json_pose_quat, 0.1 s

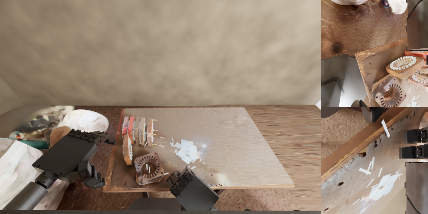R 251 -106 1, 56 -2 -83, -83 -9 -55, 60, tips -107 -41 150, -136 -104 146, -111 -122 151, -51 -80 42, -34 -101 43. L 251 230 228, -8 -12 -99, 91 41 -12, 131, tips -106 20 158, -179 163 137, -155 185 138, -47 84 40, -28 103 41. Base. Camera 33 -1 757, 72 0 -70, 0 -100 1
{"right": {"position": [0.251, -0.106, 0.001], "rotation": [0.190, -0.706, 0.646, -0.221], "gripper": 0.060, "thumb": [-0.107, -0.041, 0.150], "index": [-0.136, -0.104, 0.146], "middle": [-0.111, -0.122, 0.151], "ring": [-0.051, -0.080, 0.042], "little": [-0.034, -0.101, 0.043]}, "left": {"position": [0.251, 0.230, 0.228], "rotation": [0.004, -0.540, -0.838, 0.072], "gripper": 0.131, "thumb": [-0.106, 0.020, 0.158], "index": [-0.179, 0.163, 0.137], "middle": [-0.155, 0.185, 0.138], "ring": [-0.047, 0.084, 0.040], "little": [-0.028, 0.103, 0.041]}, "base": [0.000, 0.000, 0.000]}

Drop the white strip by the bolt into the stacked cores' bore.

{"right": {"position": [0.253, -0.106, 0.002], "gripper": 0.046, "thumb": [-0.107, -0.043, 0.148], "index": [-0.132, -0.101, 0.144], "middle": [-0.106, -0.117, 0.150], "ring": [-0.052, -0.080, 0.042]}, "left": {"rotation": [0.004, -0.540, -0.839, 0.071], "gripper": 0.130, "middle": [-0.155, 0.185, 0.137], "little": [-0.029, 0.104, 0.040]}}
